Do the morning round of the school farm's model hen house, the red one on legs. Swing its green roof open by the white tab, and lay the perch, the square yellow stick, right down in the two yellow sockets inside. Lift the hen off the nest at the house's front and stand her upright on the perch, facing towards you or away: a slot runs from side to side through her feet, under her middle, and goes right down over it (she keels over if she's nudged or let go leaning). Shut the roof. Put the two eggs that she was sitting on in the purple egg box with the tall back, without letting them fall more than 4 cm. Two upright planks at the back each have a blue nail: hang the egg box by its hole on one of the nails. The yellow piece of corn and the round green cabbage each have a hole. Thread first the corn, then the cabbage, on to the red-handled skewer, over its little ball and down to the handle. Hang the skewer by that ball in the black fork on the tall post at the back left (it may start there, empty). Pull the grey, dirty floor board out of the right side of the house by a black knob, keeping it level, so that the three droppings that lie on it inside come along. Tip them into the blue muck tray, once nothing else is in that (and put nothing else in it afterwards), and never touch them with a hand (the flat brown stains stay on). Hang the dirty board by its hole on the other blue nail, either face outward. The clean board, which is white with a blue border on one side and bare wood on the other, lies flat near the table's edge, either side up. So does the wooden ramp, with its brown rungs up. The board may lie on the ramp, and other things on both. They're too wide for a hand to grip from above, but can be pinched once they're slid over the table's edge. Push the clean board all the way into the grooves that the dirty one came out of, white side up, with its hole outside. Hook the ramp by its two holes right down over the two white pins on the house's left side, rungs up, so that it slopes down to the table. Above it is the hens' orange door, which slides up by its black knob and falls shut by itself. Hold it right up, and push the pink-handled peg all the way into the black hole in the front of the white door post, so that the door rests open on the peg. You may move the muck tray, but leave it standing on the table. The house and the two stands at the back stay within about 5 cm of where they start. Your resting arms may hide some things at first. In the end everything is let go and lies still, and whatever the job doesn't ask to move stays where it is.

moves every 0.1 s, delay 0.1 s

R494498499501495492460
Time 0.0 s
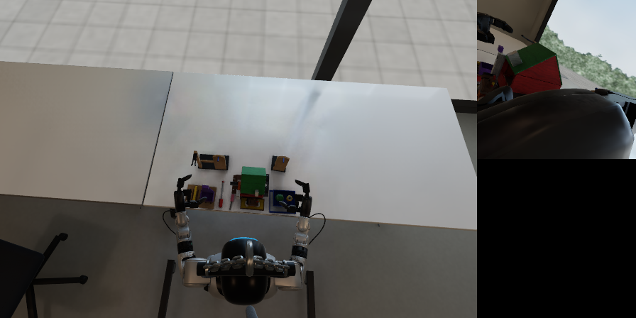C567 R555744318417488555554454571095e557743239 L460739321583487555446453570097e457745242

R488496499501491483460
R476492497503483469460
R468487497506477459463
R464485496507474452474
R462484495509473450486
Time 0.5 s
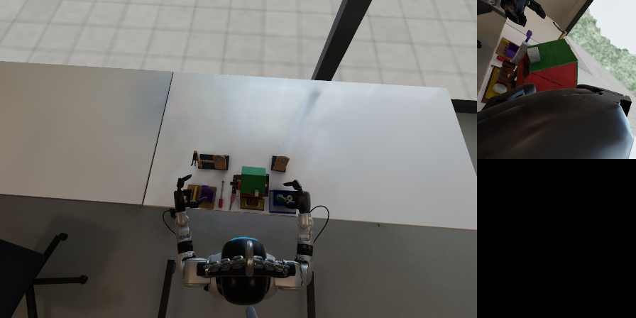C567 R548741318409521536516438577045e563740241 L460739321583487555446453570097e457745242

R463485495510475449494
R465487495511476449500
R468492495513477449500
R470496496514478449500
R474503496514480451500
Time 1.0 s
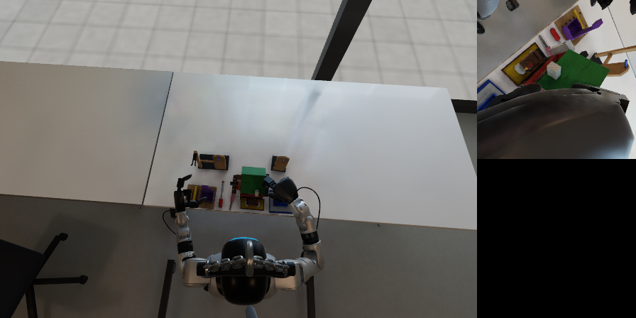C567 R532733317442581511438447558036e571732253 L460739321583487555446453570097e457745242

R478507496514482452500
R484511497512486459500
R489512498511488466500
R494510500508492476500
R495506501506495482500
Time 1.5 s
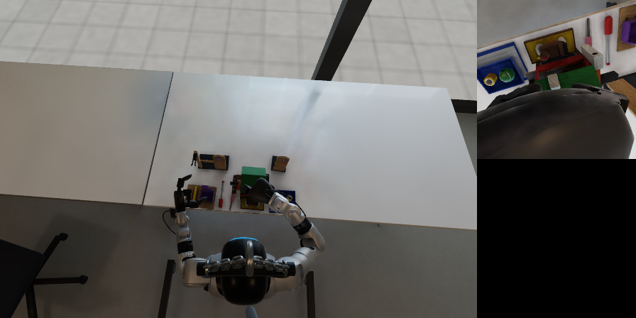C567 R522735315497598518405492530036e570725266 L460739321583487555446453571097e457745242

R498501502504498491500
R500498503503500496500
R501496503
R502496504
R501495504
